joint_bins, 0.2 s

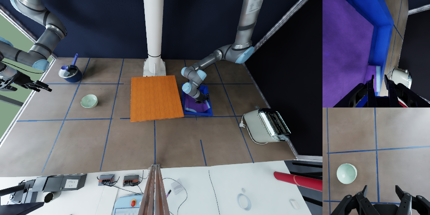R joints 91 -99 97 -89 138 2, 423 -826 201, -1 7 -100, -5 -100 -7, 87. L joints -34 -115 -95 -58 -81 116, 471 492 67, 9 80 -60, -11 61 79, 36. Camera 861 -1 815, -41 7 -91, 5 100 5

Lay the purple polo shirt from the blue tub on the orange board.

128 128 128 128 128 128 253 129 128 129 128 129 126 106
